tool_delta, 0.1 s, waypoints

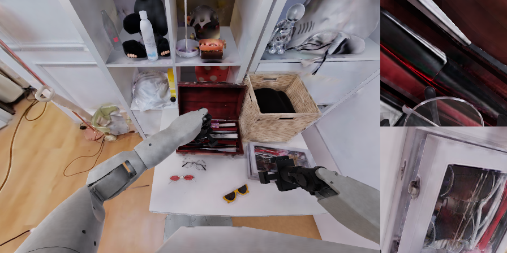R 362 627 166, 2 94 34, -14 -33 93, 80. L 59 741 385, 0 100 -1, -79 0 -61, 66. Base. Head 0 58. Camera 804, 0 85 53, 100 0 0

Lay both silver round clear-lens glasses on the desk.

R500499501499500501499 L492501504501500500501 B500500500
